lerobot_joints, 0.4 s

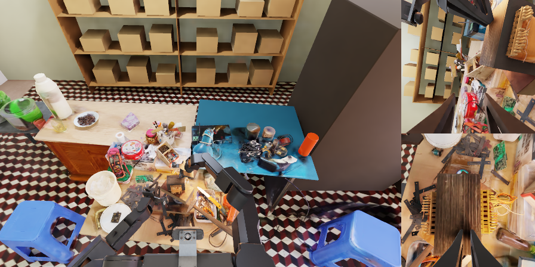R joints -67 5 68 -44 -55 58 52, 534 66 281, -4 52 -85, 100 6 -1, 9. L joints 12 -41 -36 109 -32 -5 -25, 461 192 303, 95 -27 -17, -23 -21 -95, 37. Camera -96 -25 1340, 68 -2 -73, -1 -100 2
{"right_j1.pos": -67.0, "right_j2.pos": 4.7, "right_j3.pos": 68.1, "right_j4.pos": -43.7, "right_j5.pos": -54.8, "right_j6.pos": 58.1, "right_j7.pos": 51.9, "right_grip.pos": 9, "left_j1.pos": 11.7, "left_j2.pos": -41.4, "left_j3.pos": -35.8, "left_j4.pos": 108.8, "left_j5.pos": -31.9, "left_j6.pos": -4.7, "left_j7.pos": -25.2, "left_grip.pos": 37}

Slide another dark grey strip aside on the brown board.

{"right_j1.pos": -68.3, "right_j2.pos": 5.5, "right_j3.pos": 67.5, "right_j4.pos": -46.6, "right_j5.pos": -59.3, "right_j6.pos": 57.1, "right_j7.pos": 56.9, "right_grip.pos": 26, "left_j1.pos": 10.6, "left_j2.pos": -44.6, "left_j3.pos": -26.1, "left_j4.pos": 104.2, "left_j5.pos": -2.2, "left_j6.pos": -10.7, "left_j7.pos": -29.0, "left_grip.pos": 38}
